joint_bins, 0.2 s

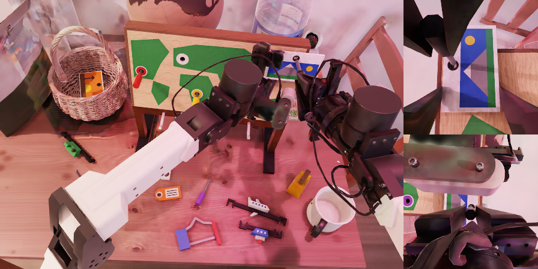R joints 12 74 72 -12 -5 92, 417 -198 363, 92 29 -25, 26 2 97, 14. L joints -47 130 130 -12 -8 81, 478 -167 327, 76 -61 -22, -25 4 -97, 67. Camera 0 4 849, 52 -3 -85, -1 -100 3

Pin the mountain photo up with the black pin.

126 131 130 129 126 128 0 128 128 128 128 128 128 78
